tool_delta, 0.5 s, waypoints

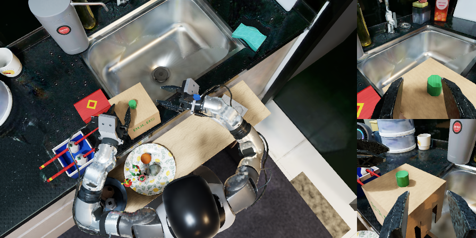R -53 896 368, -96 3 27, 27 3 96, 44. L -179 886 318, 19 16 97, 98 1 -19, 43. Camera 1070, 0 95 30, 100 0 0

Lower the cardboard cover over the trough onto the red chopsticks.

R496519485514507499501 L498526512497485499501
